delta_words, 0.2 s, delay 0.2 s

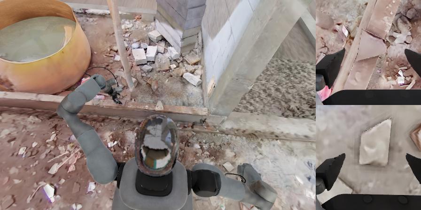R 747 1463 155, 32 94 -11, -32 0 -95, 92. L -281 1132 736, 36 93 10, 29 0 -96, 91. Camera 1540, 2 85 52, 100 -2 0

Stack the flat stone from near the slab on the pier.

R right 10 down 33 near 4 cw 2 open 1 L right 0 tipaway 0 open 1
